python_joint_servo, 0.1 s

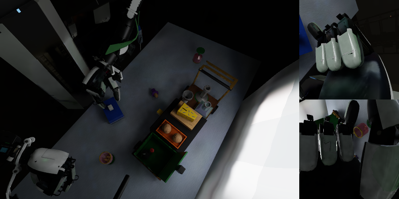R joints -77 -27 36 16 54 -115, 391 -327 150, 25 -24 -94, -71 -71 -1, 25, tips 39 93 67, 40 44 72, 23 74 8, 39 72 -5, 53 72 -17. L joints 50 -66 36 35 -22 134, 279 -6 99, 49 -17 -86, -33 -94 0, 46, tips 29 -108 73, 30 -36 77, 20 -74 9, 32 -73 -5, 47 -73 -20. Camera 578 -108 717, -26 32 -91, 77 63 0
right.servo_j([-1.336, -0.465, 0.637, 0.283, 0.934, -2.008])
right.gripper.move(0.025)
right.move_thumb(0.039, 0.093, 0.067)
right.move_index(0.040, 0.044, 0.072)
right.move_middle(0.023, 0.074, 0.008)
right.move_ring(0.039, 0.072, -0.005)
right.move_little(0.053, 0.072, -0.017)
left.servo_j([0.874, -1.160, 0.625, 0.613, -0.388, 2.337])
left.gripper.move(0.046)
left.move_thumb(0.029, -0.108, 0.073)
left.move_index(0.030, -0.036, 0.077)
left.move_middle(0.020, -0.074, 0.009)
left.move_ring(0.032, -0.073, -0.005)
left.move_little(0.047, -0.073, -0.020)

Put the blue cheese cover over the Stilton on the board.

right.gripper.move(0.029)
left.servo_j([0.880, -1.178, 0.620, 0.623, -0.380, 2.336])
left.gripper.move(0.044)
left.move_thumb(0.029, -0.109, 0.073)
